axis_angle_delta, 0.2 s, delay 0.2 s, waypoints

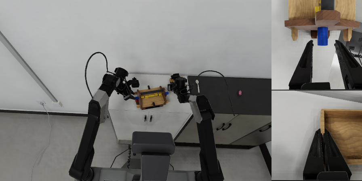R 612 -197 16, 85 15 -50, 18 -98 1, 5. L 432 78 103, 11 -57 -81, -97 -23 4, 34. Camera -84 50 927, 56 2 -83, 3 -100 0

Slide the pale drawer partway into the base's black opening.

right position: -1.3 -0.7 2.3; rotation: -0.01 0.96 -0.27 0.5; gripper: 0.0
left position: 0.0 0.0 0.0; rotation: -0.31 -0.85 0.44 0.1; gripper: 3.5
